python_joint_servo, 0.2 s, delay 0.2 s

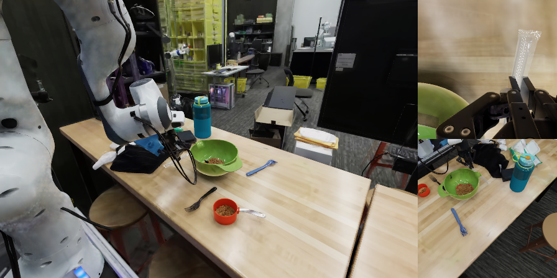R joints -24 3 26 -157 -47 178 53, 450 80 46, 32 0 -95, 7 100 3, 11. Camera -27 -459 497, 70 54 -46, 60 -80 -2
arm.servo_j([-0.417, 0.048, 0.454, -2.737, -0.823, 3.103, 0.919])
arm.gripper.move(0.011)

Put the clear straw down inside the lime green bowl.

arm.servo_j([-0.036, -0.349, 0.240, -2.837, -0.071, 2.832, 0.382])
